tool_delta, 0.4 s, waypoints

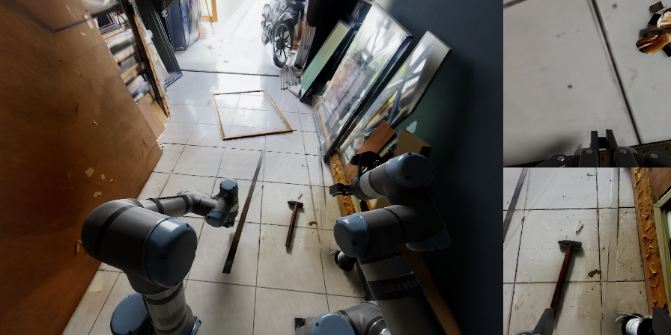R 353 562 429, 4 89 45, 100 1 -9, 88. L -70 948 522, 0 100 0, 39 0 92, 11. Camera 986, 2 71 70, 100 -3 0

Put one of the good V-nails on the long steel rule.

L456471519500500500492
